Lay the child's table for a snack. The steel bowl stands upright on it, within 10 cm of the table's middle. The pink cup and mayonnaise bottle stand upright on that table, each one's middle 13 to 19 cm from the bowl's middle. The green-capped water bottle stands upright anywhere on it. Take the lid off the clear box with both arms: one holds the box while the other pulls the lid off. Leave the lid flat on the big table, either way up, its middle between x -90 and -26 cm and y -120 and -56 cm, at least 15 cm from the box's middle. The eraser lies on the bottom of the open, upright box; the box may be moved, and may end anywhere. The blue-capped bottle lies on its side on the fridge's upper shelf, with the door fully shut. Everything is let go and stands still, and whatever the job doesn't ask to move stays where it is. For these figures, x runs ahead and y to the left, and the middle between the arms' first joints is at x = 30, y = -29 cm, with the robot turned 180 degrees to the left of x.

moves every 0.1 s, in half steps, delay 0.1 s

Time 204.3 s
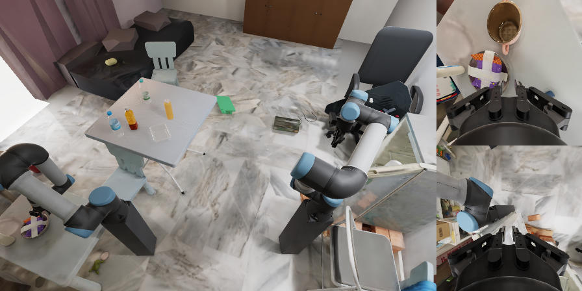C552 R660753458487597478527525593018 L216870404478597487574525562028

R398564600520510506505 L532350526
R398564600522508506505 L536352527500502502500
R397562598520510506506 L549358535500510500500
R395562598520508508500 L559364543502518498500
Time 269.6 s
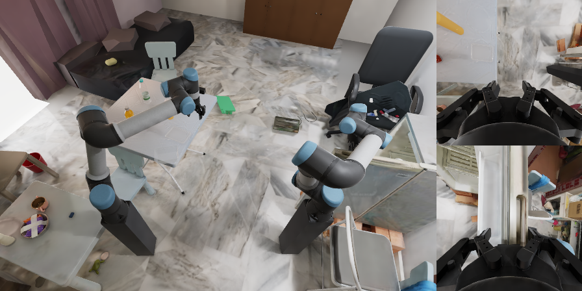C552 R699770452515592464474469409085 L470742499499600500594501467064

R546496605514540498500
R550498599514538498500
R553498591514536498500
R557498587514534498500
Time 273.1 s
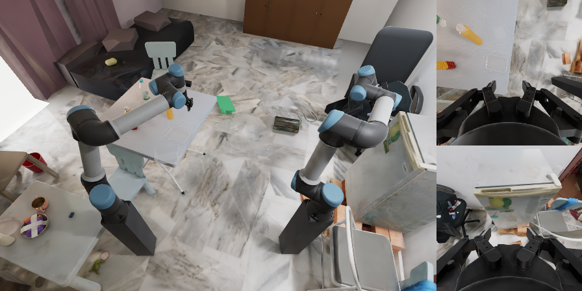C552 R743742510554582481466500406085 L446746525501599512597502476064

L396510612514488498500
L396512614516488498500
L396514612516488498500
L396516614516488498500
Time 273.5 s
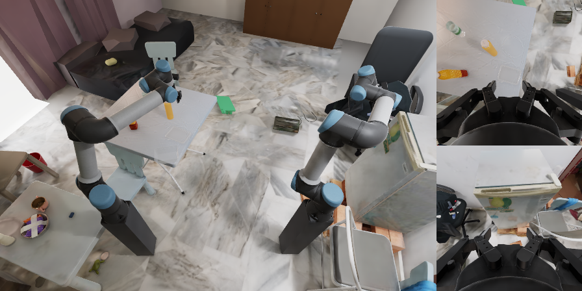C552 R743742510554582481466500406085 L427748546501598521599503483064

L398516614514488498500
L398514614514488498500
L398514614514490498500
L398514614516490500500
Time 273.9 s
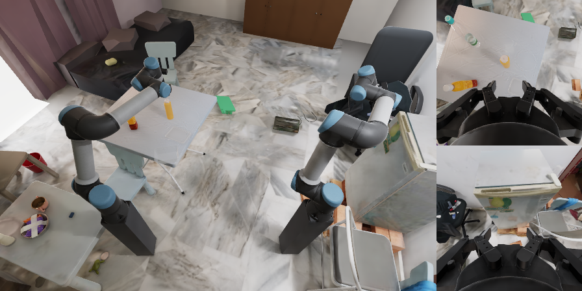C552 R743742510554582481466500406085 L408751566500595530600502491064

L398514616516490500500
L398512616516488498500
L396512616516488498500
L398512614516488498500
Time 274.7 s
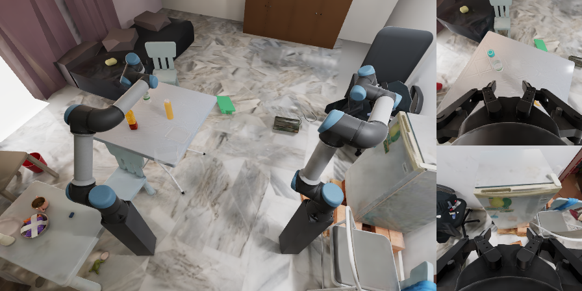C552 R743742510554582481466500406085 L370757607497588547600501505064

L416540613508494498500
L424548609
L445544585
L461534563
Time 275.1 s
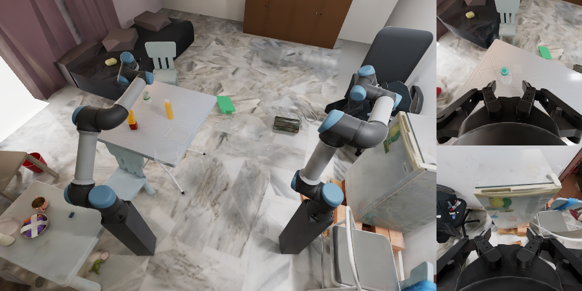C552 R743742510554582481466500406085 L356764627496587550600500508064

L482518528
L492508512
hold
hold
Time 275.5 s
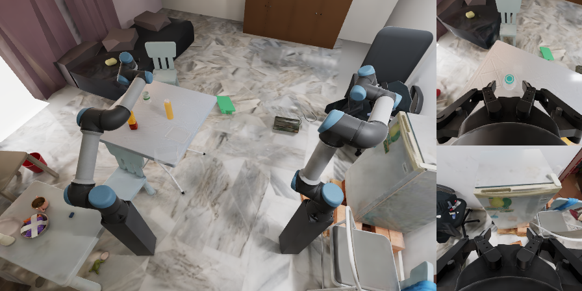C552 R743742510554582481466500406085 L354767630496587549600500508064

hold
L500524514
L500552526
L500566532
L498562528
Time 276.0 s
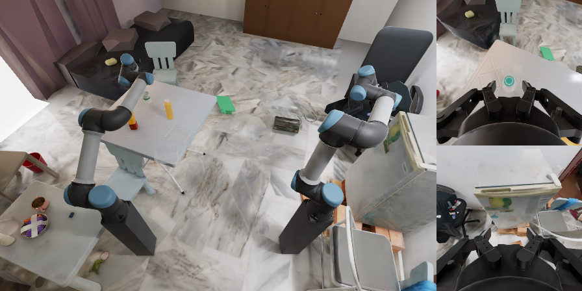C552 R743742510554582481466500406085 L354774633496587549600500508064

L498536516500500500460
L498518508500500500460
L500502500502500500460
L500502500502500500460
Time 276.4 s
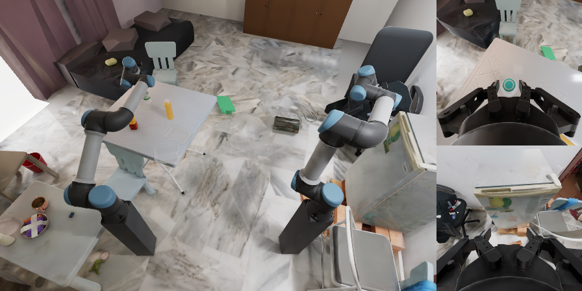C552 R743742510554582481466500406085 L354778636496587550600500508033

L500502500500500500467
L500500500500500502471
L500500500500500502472
L500500500500500500472
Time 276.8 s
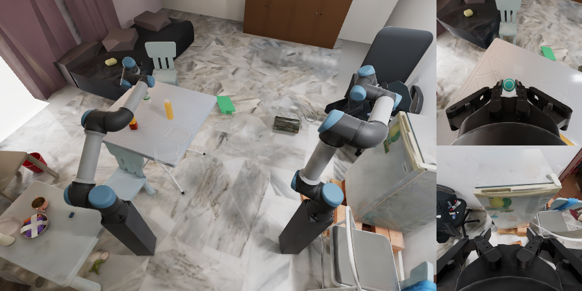C552 R743742510554582481466500406085 L353779635496586550600500508029

hold
hold
hold
hold
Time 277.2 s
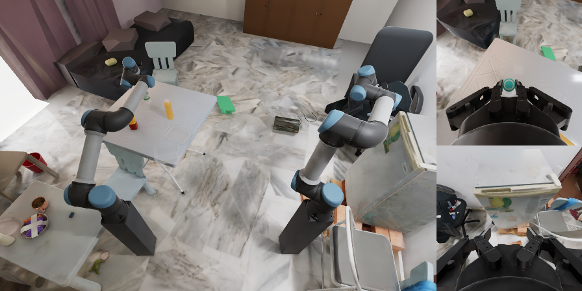C552 R743742510554582481466500406085 L353778636496587550600500508028

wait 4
L500474496
L498446492
L473432460
L449434431502498500490
L422454397502496500490
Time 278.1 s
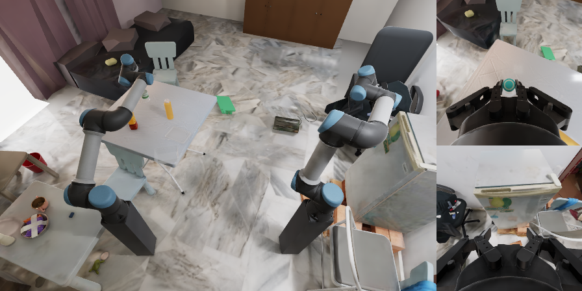C552 R743742510554582481466500406085 L348770627496587549600500508028

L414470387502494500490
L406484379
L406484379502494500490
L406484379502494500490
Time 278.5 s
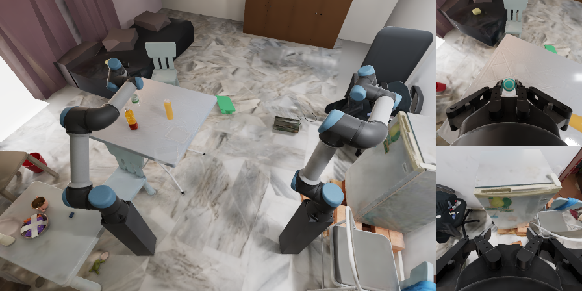C552 R743742510554582481466500406085 L332768606494587549599500512028

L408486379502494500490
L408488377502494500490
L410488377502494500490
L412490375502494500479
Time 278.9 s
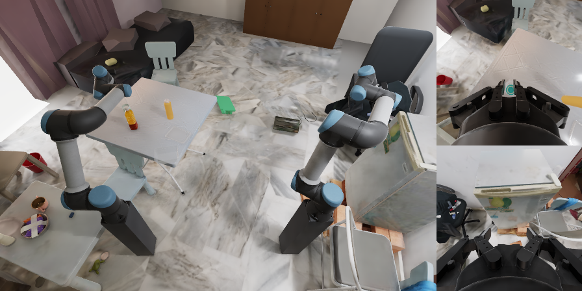C552 R743742510554582481466500406085 L317767586492587549599500516007

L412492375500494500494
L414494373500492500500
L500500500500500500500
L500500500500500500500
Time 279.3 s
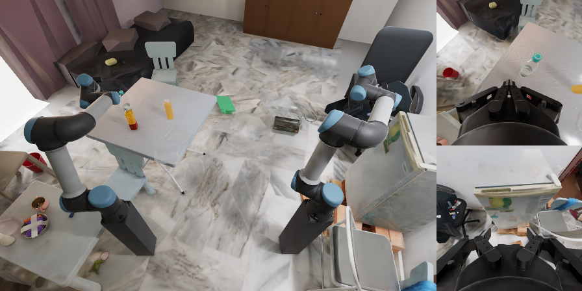C552 R743742510554582481466500406085 L304766567490587548598501519001

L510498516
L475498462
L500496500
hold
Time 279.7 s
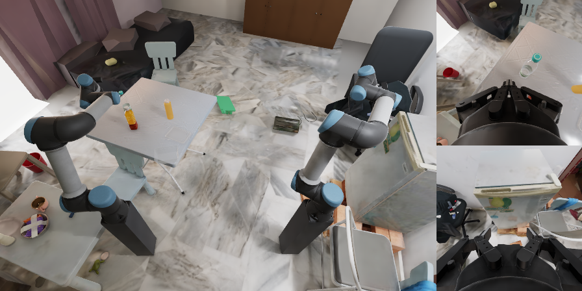C552 R743742510554582481466500406085 L305766570490587548598501519001

hold
L510498512494500498514
L520498526490500498508
L539500549480500496524
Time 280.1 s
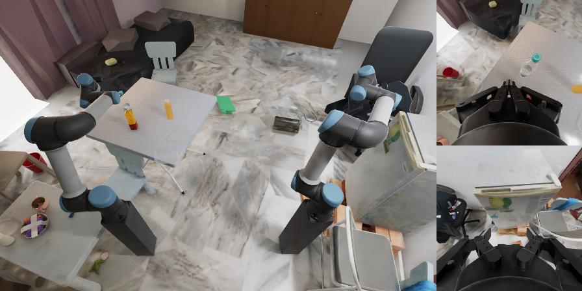C552 R743742510554582481466500406085 L307766572491589545598501519011

L549504563476500494513
L559504579468500492537
L563504583466502493524
L561506577468502494536
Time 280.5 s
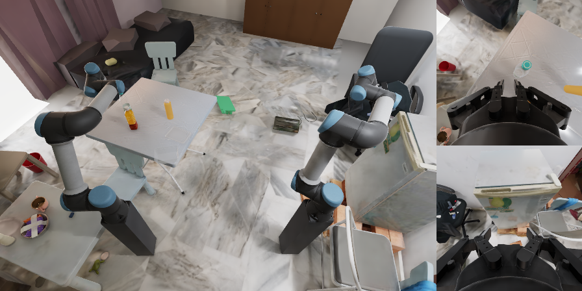C552 R743742510554582481466500406085 L316766584494596529598500519038

L555506567472502494523
L541508549480500496522
L533506538484500496513
L518508518492500498507
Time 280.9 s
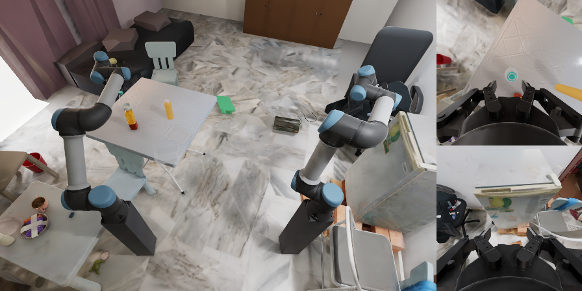C552 R743742510554582481466500406085 L323766594497599515598500518068

L510506508
L504506500
L504502502
L504502502
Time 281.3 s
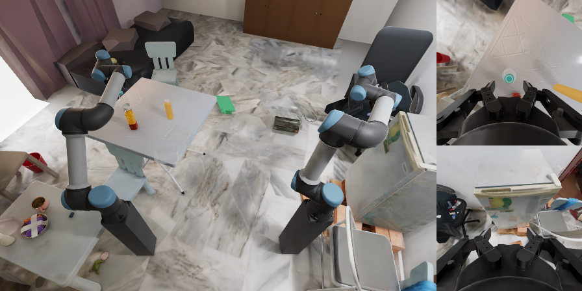C552 R743742510554582481466500406085 L324766595498599514598500518068

hold
hold
hold
L500528502
L498554506
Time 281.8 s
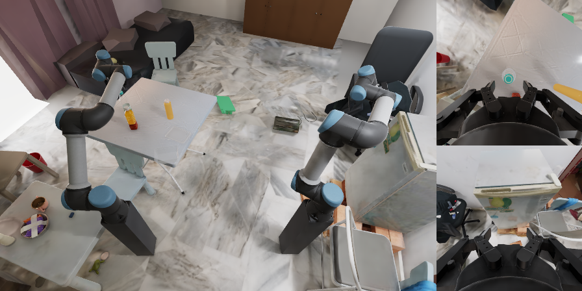C552 R743742510554582481466500406085 L325767595498599514598500518068

L496570508
L496566508
L496542504500500500460
L496520500500500500460
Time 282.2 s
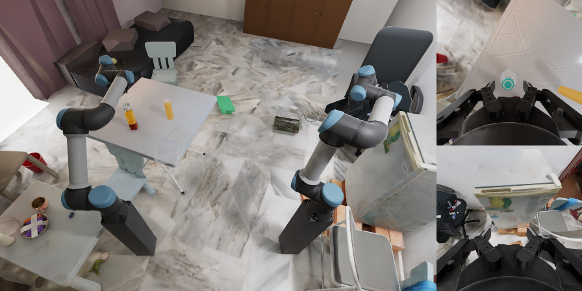C552 R743742510554582481466500406085 L325778597498599514598500518068

L496504500500500500460
L496502500500500500460
L496500500500500500463
L496500500500500500471
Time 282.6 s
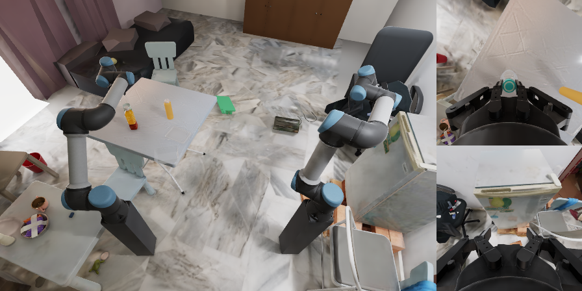C552 R743742510554582481466500406085 L325779597498599514598500518029

L496500500500500500471
L496500500500498500471
hold
hold
hold
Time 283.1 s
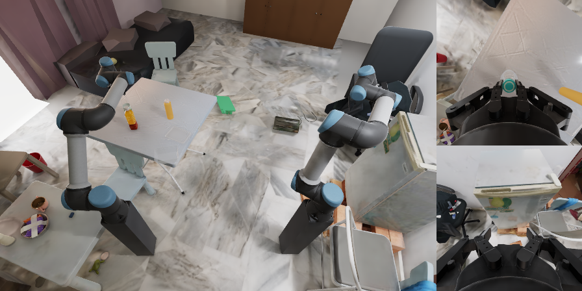C552 R743742510554582481466500406085 L324779597498599514598500518029

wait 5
L496472496
L494442492
L465434453500498500490
L441442417500494500490
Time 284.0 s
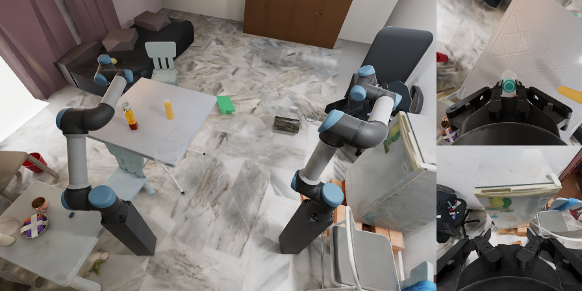C552 R743742510554582481466500406085 L320772592498599513598500519029

L416462383502490500490
L412474379502488500490
L410486377502488500490
L412484381502488500490
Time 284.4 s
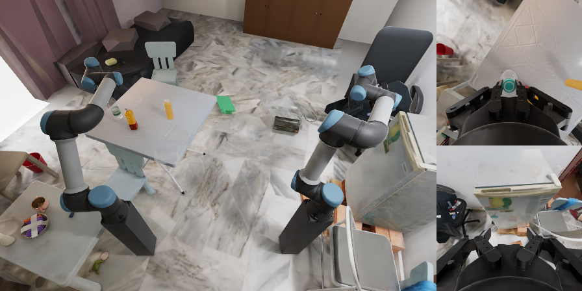C552 R743742510554582481466500406085 L306769573497599512597500526029

L433486407502492500490
L453488431502494500490
L480490468
L494490486
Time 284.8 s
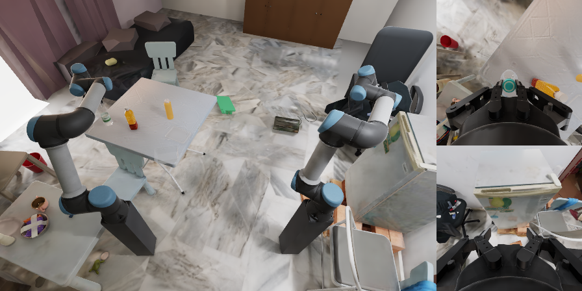C552 R743742510554582481466500406085 L296768559496599512595500530029

L502492500
L502492500
L502494500
L502496500
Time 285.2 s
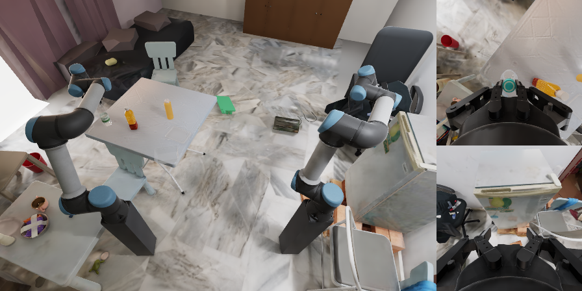C552 R743742510554582481466500406085 L296768559496599513595500530029

hold
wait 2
L490500474500498500490
L477502450500494500490
L457502409500490500490
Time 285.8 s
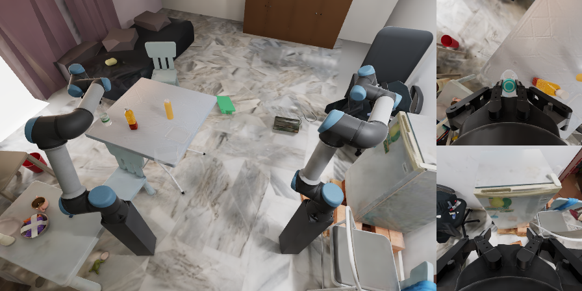C552 R743742510554582481466500406085 L294767555496599513595500531029

L444504385500486500490
L434504365500484500490
L434504363500482500490
L434506363500482500490
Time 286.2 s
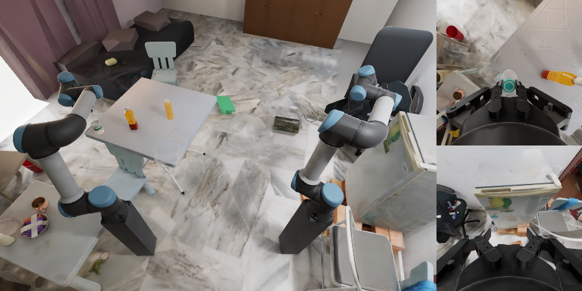C552 R743742510554582481466500406085 L282768529494599512591500541029

L434510361500482500490
L434514363500482500490
L436518363500480500490
L438524363500480500490
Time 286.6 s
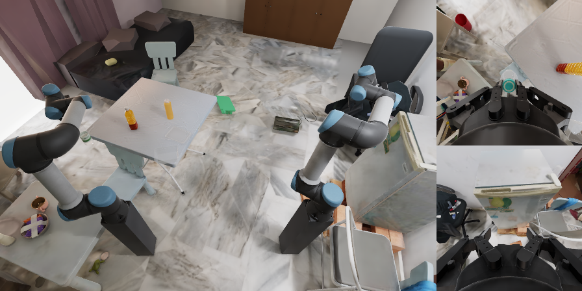C552 R743742510554582481466500406085 L272770507493599512586500550029

L440530363500480500490
L440536363500480500490
L442540365500478500490
L442544365500476500490
